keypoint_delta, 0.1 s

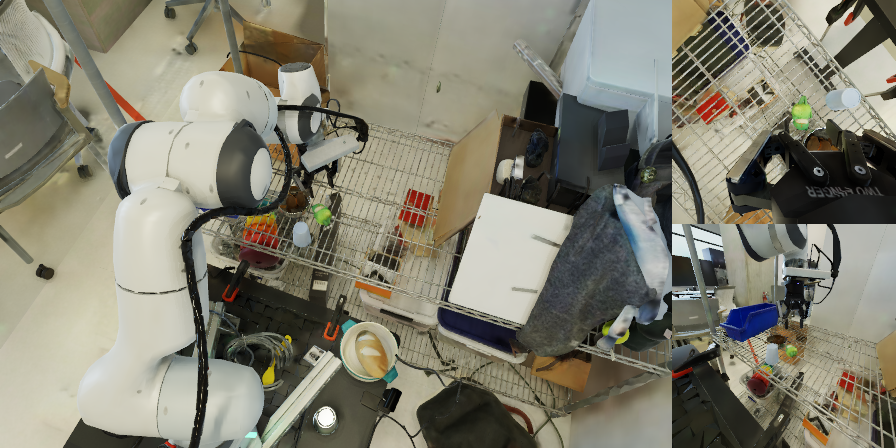R -34 1015 702, 15 95 -26, -85 -1 -53, 58. Camera 1096, 0 86 51, 100 0 0

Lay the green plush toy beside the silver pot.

R498486491507499501501500493
